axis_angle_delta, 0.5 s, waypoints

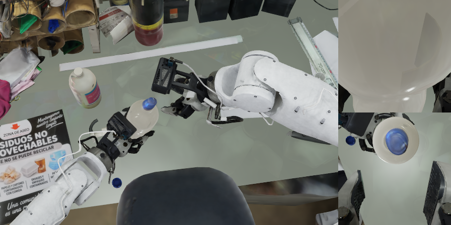R 461 -45 348, 27 67 -70, 93 -38 0, 55. L 500 30 133, 66 -72 -22, -75 -62 -22, 77. Camera 60 10 1230, 38 -6 -92, -14 -99 0

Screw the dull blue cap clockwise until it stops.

right position: 0.9 1.2 -1.8; rotation: -0.35 -0.63 0.70 24.5; gripper: 5.6
left position: 1.7 4.1 1.9; rotation: 0.94 -0.34 0.00 16.2; gripper: 3.7
